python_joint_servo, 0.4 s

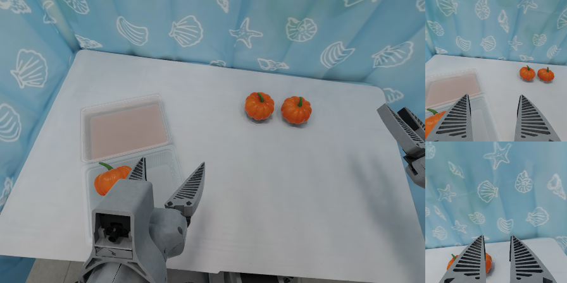R joints -129 -4 18 -155 33 -18 -1, 424 -302 203, 98 -1 -18, -6 -97 -25, 54. L joints 118 33 -34 -170 -82 58 37, 370 175 174, 79 -24 -57, -23 -97 8, 103. Camera 236 147 560, 41 -13 -90, -14 -99 7
right.servo_j([-2.247, -0.073, 0.320, -2.707, 0.569, -0.316, -0.022])
right.gripper.move(0.054)
left.servo_j([2.062, 0.578, -0.587, -2.974, -1.435, 1.017, 0.639])
left.gripper.move(0.103)

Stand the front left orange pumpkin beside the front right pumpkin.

left.servo_j([2.293, 0.531, -0.552, -3.028, -1.155, 0.960, 0.610])
left.gripper.move(0.104)
